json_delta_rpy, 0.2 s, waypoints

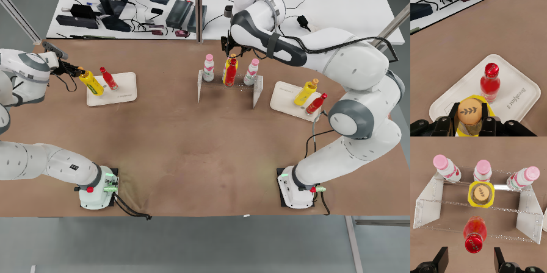R 487 -167 413, 8 0 -100, 2 -100 0, 59. L 524 616 245, 49 -35 -80, -58 -82 0, 29. Camera -201 -21 1158, 36 -2 -93, 0 -100 2

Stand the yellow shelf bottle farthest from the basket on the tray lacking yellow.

{"right": {"position": {"x": -1.6, "y": -1.4, "z": -33.3}, "rotation": {"roll": 0.1, "pitch": -0.2, "yaw": 0.1}}, "left": {"position": {"x": -1.0, "y": 0.6, "z": -19.3}, "rotation": {"roll": 0.2, "pitch": 0.2, "yaw": -0.1}, "grip": 0.00}}
